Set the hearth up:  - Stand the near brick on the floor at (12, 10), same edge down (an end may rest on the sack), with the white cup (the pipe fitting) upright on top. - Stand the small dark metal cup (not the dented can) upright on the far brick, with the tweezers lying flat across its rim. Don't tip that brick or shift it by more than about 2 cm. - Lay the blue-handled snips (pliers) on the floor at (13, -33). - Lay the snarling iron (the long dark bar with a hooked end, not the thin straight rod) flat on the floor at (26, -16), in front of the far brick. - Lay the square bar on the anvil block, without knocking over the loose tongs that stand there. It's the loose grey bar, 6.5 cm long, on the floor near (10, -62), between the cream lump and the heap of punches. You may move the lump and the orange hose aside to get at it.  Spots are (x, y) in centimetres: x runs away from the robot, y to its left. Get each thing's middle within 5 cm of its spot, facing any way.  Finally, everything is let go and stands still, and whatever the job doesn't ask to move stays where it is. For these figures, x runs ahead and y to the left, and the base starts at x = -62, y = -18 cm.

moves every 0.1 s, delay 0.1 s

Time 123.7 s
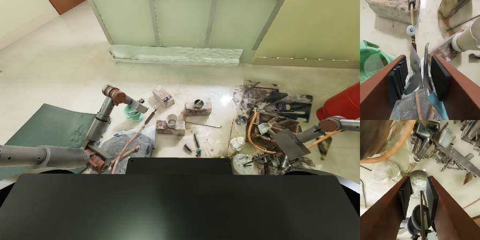C561 R647682294481597484530491405020e698553270 L443674366530592527580492440030e397640280 E500561

B500488479
B499488479
B499488479
B499488479
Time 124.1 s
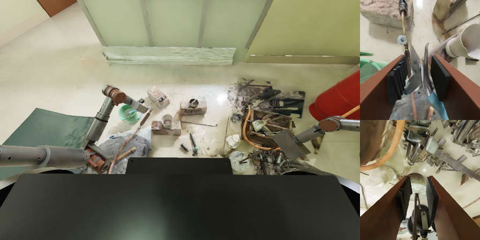C561 R642682292480597485530491405020e693552269 L438673366530592526579492440030e392639281 E500561

B500488478
B500488479
B500488479
B500488479
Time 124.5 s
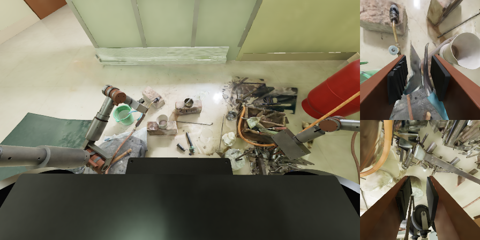C561 R643682292481597485530491405020e694553269 L439673365530592527580492440030e393639280 E500561

B500488478
B500488478
B499488478
B499488479
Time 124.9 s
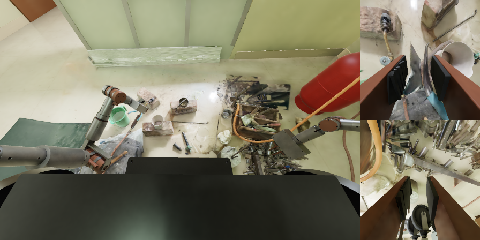C561 R646682288481597485530491405020e697552264 L442673361530592527579492440030e396639276 E500561

B499488479
B500489479
B500489479
B500489478
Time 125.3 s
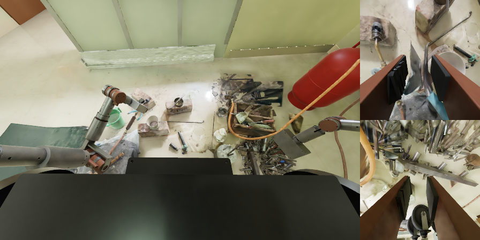C561 R645680295481597484531491405020e696551272 L440671366530592527580492440030e395637281 E500561

B500488479
B499488479
B499488478
B499488478
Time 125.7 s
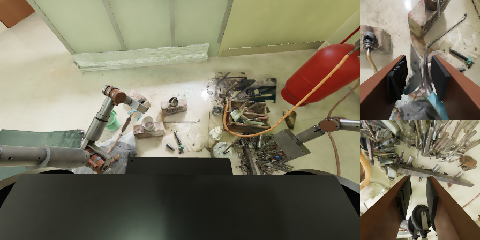C561 R647679294481597484530491405020e698549271 L443670367530592527580492440030e397636281 E500561

B499488479
B499488479
B499488479
B499489479
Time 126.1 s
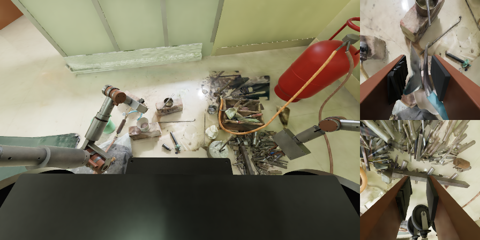C560 R648677292481597484530491405020e699548269 L444669365530592527580492440030e398635279 E500561

B499489479
B499489478
B499488478
B498488478
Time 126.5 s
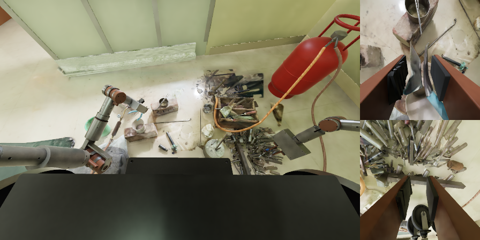C561 R644682286480597485529491405020e695553262 L441673362530592526579492439030e394639277 E500561

B498488478
B498488479
B498488479
B497488479
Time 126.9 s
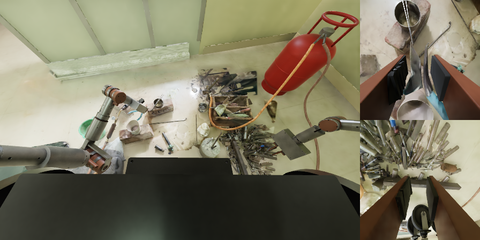C562 R644681291480597485529491405020e695551268 L440672366530592526579492439030e394638281 E500561

B497488479
B497488479
B497489479
B498489478
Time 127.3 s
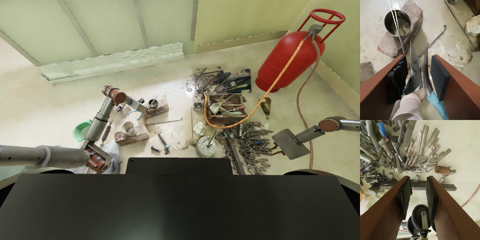C561 R642681292480597485529491405020e693552269 L439673367530592526579492439030e392638283 E500561

B498489478
B498488479
B497488479
B497488479
